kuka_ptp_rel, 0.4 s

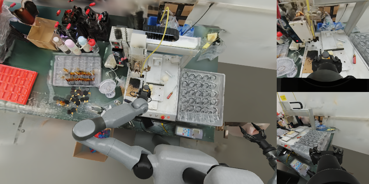R joints 41 -56 -66 123 56 -32 -52, 288 -456 352, 75 32 -58, 37 -93 -3, 89. L joints 121 22 -67 -126 -119 13 -44, 469 249 232, 63 -7 -78, -11 -99 0, 45. Camera 222 274 1334, 18 3 -98, 15 -99 0

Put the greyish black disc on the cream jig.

L: PTP_REL {A1 4.36, A2 3.74, A3 -0.36, A4 1.13, A5 0.24, A6 -4.21, A7 -0.47}
L: GRIP(57.9)
